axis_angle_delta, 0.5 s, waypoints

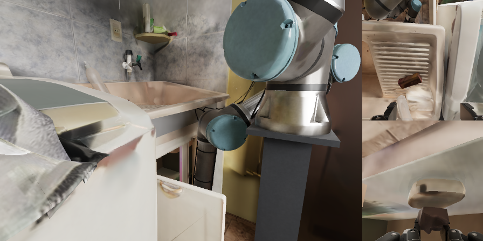R 491 89 60, 79 -43 -44, 48 88 2, 30. L 374 270 964, 45 0 -89, -1 100 0, 88. Camera -3 688 660, 53 -82 -20, -84 -54 0

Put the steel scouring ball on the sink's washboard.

right position: -11.6 4.1 11.0; rotation: 0.09 0.11 0.99 25.3; gripper: 0.0
